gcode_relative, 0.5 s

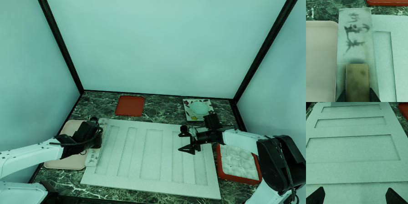R 305 -149 104, 2 86 -52, 100 -5 -5, 80. L 299 290 90, 65 1 -76, 4 -100 2, 29. Camera -111 -31 817, 69 5 -72, 8 -100 1

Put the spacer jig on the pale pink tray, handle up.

T1 G91 G1 X-1.5 Y-52.0 Z0.5 A-1.4 B1.4 C-0.5 S79.7
T2 G91 G1 X2.4 Y56.5 Z-4.7 A1.0 B0.5 C0.0 S18.3
